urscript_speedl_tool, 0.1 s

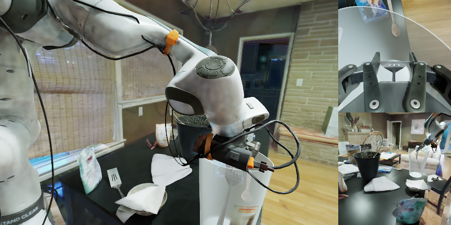R 220 244 486, 40 77 49, 77 1 -64, 53. Camera 547, 0 21 98, 100 -2 0

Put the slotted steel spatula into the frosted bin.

speedl(in_tool([-0.013, 0.004, 0.012, 0.00, 0.00, 0.00]), a=5)
rq_move(218)
